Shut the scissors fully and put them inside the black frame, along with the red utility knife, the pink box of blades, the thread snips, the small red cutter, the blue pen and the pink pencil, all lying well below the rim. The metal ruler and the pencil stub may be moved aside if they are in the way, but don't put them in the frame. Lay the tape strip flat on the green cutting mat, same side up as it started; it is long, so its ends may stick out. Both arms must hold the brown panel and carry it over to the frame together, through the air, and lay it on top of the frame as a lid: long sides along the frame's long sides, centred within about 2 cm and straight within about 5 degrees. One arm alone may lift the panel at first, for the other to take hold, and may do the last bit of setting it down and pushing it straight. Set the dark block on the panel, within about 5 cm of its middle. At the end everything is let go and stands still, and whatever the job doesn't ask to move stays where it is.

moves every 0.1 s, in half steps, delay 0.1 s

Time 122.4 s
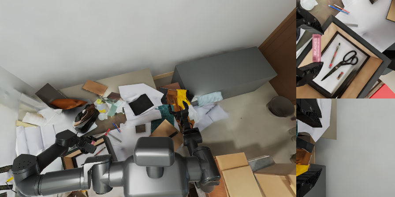C566 R557787373478525594597497524106e584749230 L390803280510599495456500410078e377671235

L489530446501494504490
L484538427499494506490
L493524449
L497538465501494504490
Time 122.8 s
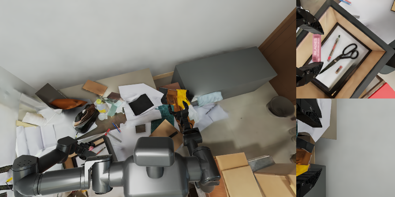C566 R557787373478525594597497524106e584749230 L388809271507600496459499409078e377671235

L495558477505492509490
L503572464501492508490
L501546476501496506490
L500548486501496508490
